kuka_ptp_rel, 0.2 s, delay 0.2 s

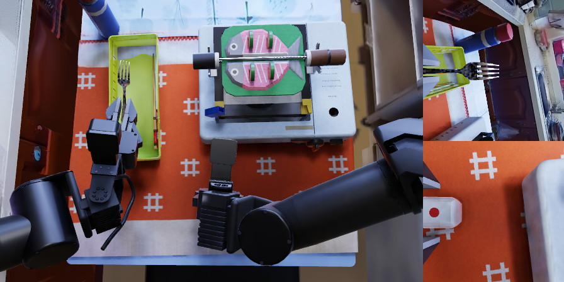R joints -65 -17 124 -112 -140 -30 -67, 253 12 53, 17 -1 -99, -9 -100 0, 57. L joints -34 61 -87 -120 58 -5 63, 422 199 172, 91 0 -42, -7 -99 -16, 13. Camera 230 11 843, 19 2 -98, 1 -100 -2

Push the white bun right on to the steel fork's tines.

R: PTP_REL {A1 0.71, A2 0.09, A3 -0.10, A4 1.19, A5 0.31, A6 0.58, A7 0.57}
R: GRIP(58.4)
L: GRIP(0.0)
